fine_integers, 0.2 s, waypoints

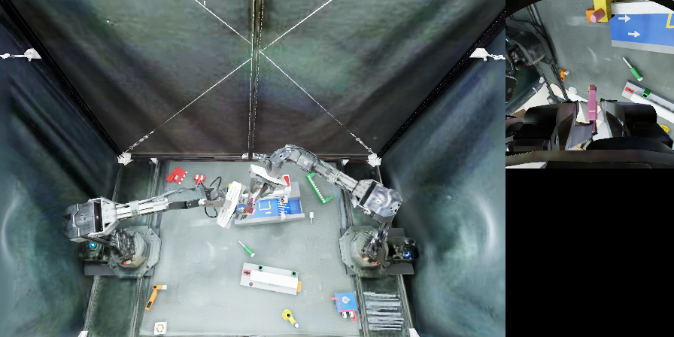R 151 -5 244, -50 53 -68, -12 -82 -56, 23. L 97 0 253, 3 -70 -72, -85 36 -38, 18. Camera -204 28 1219, 43 -3 -90, -1 -100 3
15064,-540,24364,-24375,-606,7052,2310,9668,7,25282,12933,-22883,9466,1808

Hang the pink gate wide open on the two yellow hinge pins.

14657,-319,23950,-24423,-669,7191,2232,9667,16,25264,12952,-22873,9460,0
